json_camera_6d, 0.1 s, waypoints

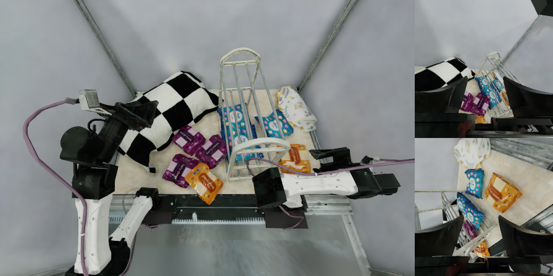R 442 91 672, 19 -40 90, 36 88 32, 91. L -194 -106 503, 35 -89 28, 79 12 -60, 90. Camera 856, -4 -49 -87
{"right": {"position": [0.442, 0.091, 0.672], "rotation": [0.914, -0.265, -0.308, 0.361, 0.877, 0.316], "gripper": 0.091}, "left": {"position": [-0.194, -0.106, 0.503], "rotation": [-0.508, -0.431, -0.746, 0.788, 0.117, -0.604], "gripper": 0.090}}

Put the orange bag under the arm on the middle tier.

{"right": {"position": [0.446, 0.120, 0.693], "rotation": [0.958, -0.198, -0.208, 0.265, 0.889, 0.374], "gripper": 0.091}, "left": {"position": [-0.194, -0.106, 0.503], "rotation": [-0.508, -0.431, -0.746, 0.788, 0.117, -0.604], "gripper": 0.090}}
